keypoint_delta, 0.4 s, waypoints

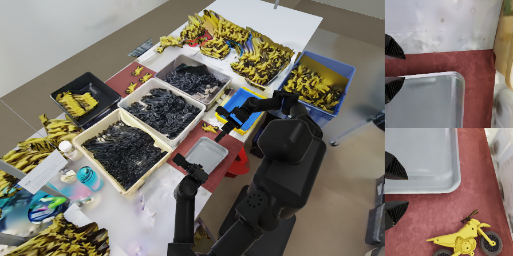R 158 1073 656, -46 87 -17, 53 42 73, 31. L 1 1042 418, -7 93 37, 64 -24 73, 25. Camera 1132, 0 82 57, 100 0 0

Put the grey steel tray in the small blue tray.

R480541491520515521488489475 L466440426511490520465490516
